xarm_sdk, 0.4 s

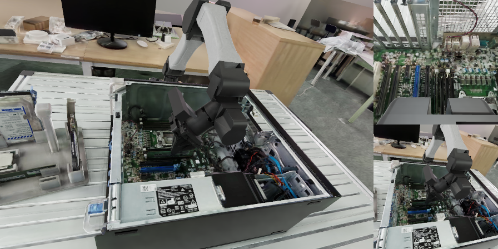R 389 163 53, 34 -57 -75, -85 -52 1, 0. Camera 764 221 464, -77 -10 -62, -29 93 22
arm.set_servo_cartesian([388.5, 163.4, 52.8, 178.9, -41.8, -57.8])
arm.set_gripper_position(0)

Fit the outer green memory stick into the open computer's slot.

arm.set_servo_cartesian([388.6, 163.5, 51.9, 178.8, -41.8, -57.6])
arm.set_gripper_position(195)
